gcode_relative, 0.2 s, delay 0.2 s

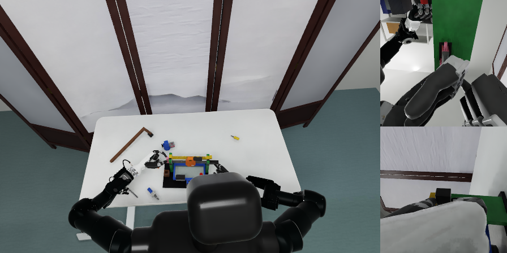R 405 -101 110, 89 44 15, 14 6 -99, 23, tips -18 141 185, -14 180 189, -25 143 149, -46 148 144, -68 151 138. L 421 147 141, -7 -98 19, 100 -7 -2, 15, tips 45 122 189, 45 179 194, 49 130 148, 69 134 140, 89 138 129. Camera -104 41 1182, 57 -2 -82, -4 -100 -1

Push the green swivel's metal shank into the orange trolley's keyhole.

T1 G91 G1 X0.0 Y0.0 Z0.0 A0.0 B0.0 C0.0 S44.8
T2 G91 G1 X-0.1 Y0.0 Z-0.3 A0.0 B0.0 C0.0 S37.2
T2 M100 (index) -0.2 1.0 -0.1
